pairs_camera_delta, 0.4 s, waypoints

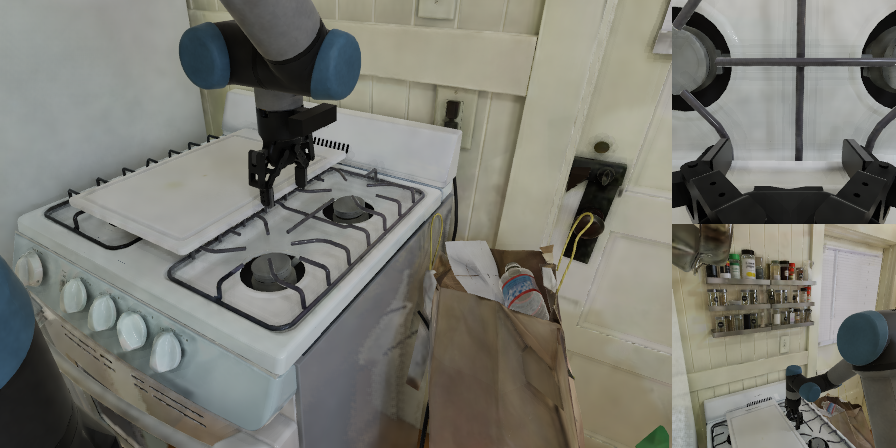R -88 -54 779, 0 86 52, -54 43 -72, 85. Camera 394, 0 -86 -51

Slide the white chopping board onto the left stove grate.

position x=-62 y=-17 z=+31 rotation rx=-0.1 ry=-0.2 rz=+0.1 grip=+1
